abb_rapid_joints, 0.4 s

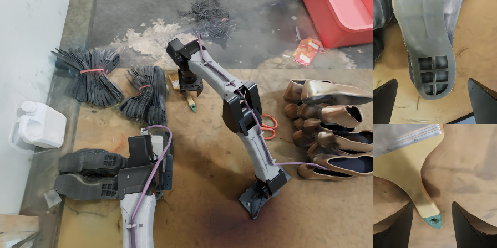R joints -4 143 130 -74 7 32, 465 -266 29, 4 -13 -99, -59 -80 8, 42. L joints -32 96 80 -62 1 10, 271 66 120, 17 -12 -98, -66 -75 -2, 77. Camera 167 13 821, 25 -21 -95, -64 -77 0
T_ROB_R: MoveAbsJ [-3.9,143.1,130.5,-74.2,7.3,32.0], vmax, fine, tool0;
T_ROB_R: g_MoveTo 42.4;
T_ROB_L: MoveAbsJ [-31.6,96.3,80.2,-62.0,1.0,9.5], vmax, fine, tool0;
T_ROB_L: g_MoveTo 76.6;

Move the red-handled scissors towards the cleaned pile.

T_ROB_R: MoveAbsJ [-5.0,127.9,112.7,-70.7,13.4,51.7], vmax, fine, tool0;
T_ROB_R: g_MoveTo 43.1;
T_ROB_L: MoveAbsJ [-24.1,82.7,73.0,-53.7,9.6,18.4], vmax, fine, tool0;
T_ROB_L: g_MoveTo 76.9;
